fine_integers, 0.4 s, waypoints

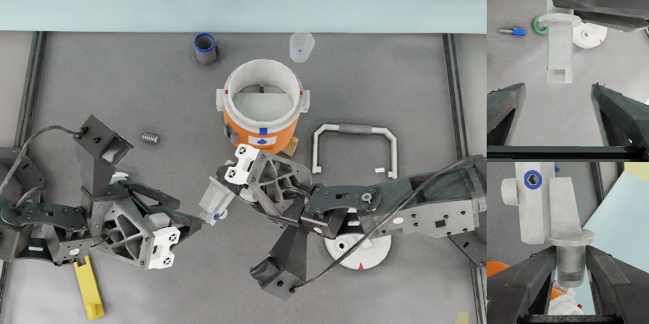R -2 13 239, 30 78 -55, 21 51 83, 19. L -52 69 245, 23 -72 -65, -54 -65 53, 49. Camera -145 -12 810, 28 1 -96, 2 -100 0
-184,1333,23906,4985,25806,13860,1887,-5207,6942,24538,22817,-5691,5621,4876

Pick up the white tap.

-193,1276,23784,5021,25813,13836,0,-4331,3813,21768,22869,-5945,5665,4076
